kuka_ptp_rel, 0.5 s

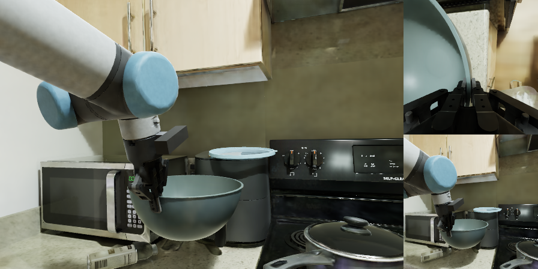R joints -196 -99 119 -127 -85 73, 497 22 225, 32 1 -95, -95 -3 -32, 5. Camera 11 -291 368, 92 39 0, 39 -92 -2

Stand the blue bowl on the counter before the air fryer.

PTP_REL {A1 -3.93, A2 1.47, A3 10.38, A4 -11.66, A5 0.80, A6 -2.67}
GRIP(0.0)
